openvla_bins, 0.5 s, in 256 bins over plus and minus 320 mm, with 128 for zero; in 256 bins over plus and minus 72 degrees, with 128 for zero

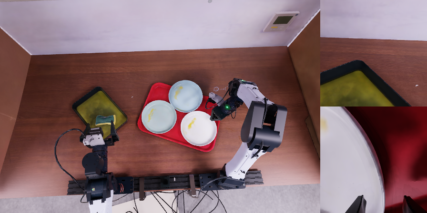R 278 58 911, -34 53 78, 77 -32 55, 27. L -253 78 750, -14 -88 46, 99 -12 6, 96. Camera 908, 0 -37 -93

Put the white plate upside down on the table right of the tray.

127 130 132 128 128 128 47 128 128 128 128 128 128 255
